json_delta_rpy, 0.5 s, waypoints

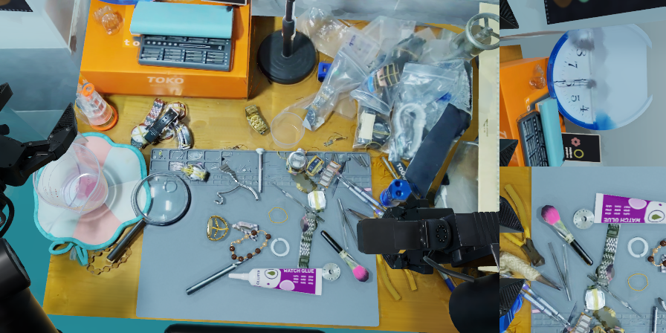R 302 -236 120, 11 17 -98, 99 7 12, 48. L 488 340 239, 93 -23 -28, -25 -97 -2, 103. Camera 162 -4 987, 28 2 -96, 6 -100 0

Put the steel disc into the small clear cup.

{"right": {"position": {"x": -31.1, "y": 24.5, "z": -17.6}, "rotation": {"roll": -9.8, "pitch": 6.5, "yaw": 11.7}, "grip": 0.46}}
